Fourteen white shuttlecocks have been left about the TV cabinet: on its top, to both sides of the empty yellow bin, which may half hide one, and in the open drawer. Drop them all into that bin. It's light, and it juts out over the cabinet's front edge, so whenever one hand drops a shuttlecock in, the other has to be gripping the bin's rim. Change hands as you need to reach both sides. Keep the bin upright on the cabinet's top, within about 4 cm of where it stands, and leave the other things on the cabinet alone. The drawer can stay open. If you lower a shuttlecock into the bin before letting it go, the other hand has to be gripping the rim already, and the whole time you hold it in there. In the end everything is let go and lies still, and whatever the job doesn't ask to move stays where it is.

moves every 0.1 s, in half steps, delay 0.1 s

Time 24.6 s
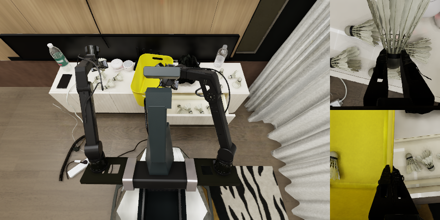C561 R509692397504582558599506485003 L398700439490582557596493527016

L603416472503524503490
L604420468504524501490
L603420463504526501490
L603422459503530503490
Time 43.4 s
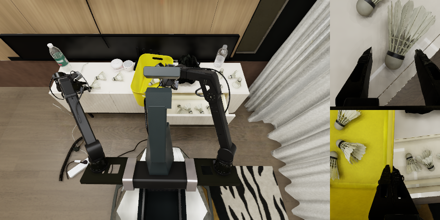C561 R509692397504582558599506485003 L366730422554564555572500430054

L503520499
L502518501
L500518500
L500514500
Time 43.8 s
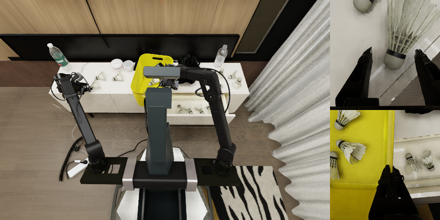C561 R509692397504582558599506485003 L366733422554564555572500430054

L502508501
L502504501
hold
hold
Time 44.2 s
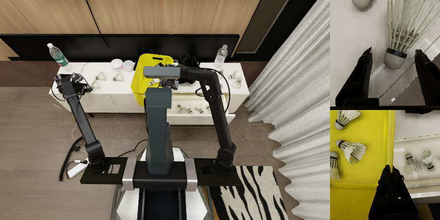C561 R509692397504582558599506485003 L366734422554564555572500430054

hold
L502500501499500502460
L500500500500500500460
L500500500500500500460
L500498500500500500478
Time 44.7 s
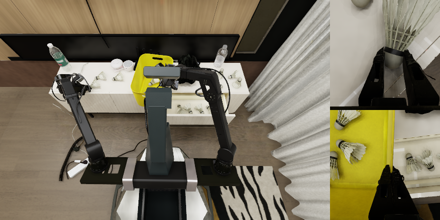C561 R509692397504582558599506485003 L366735422553564555572500430023

L500498500502500501478
L500500500500500500478
L508472503
L515444505
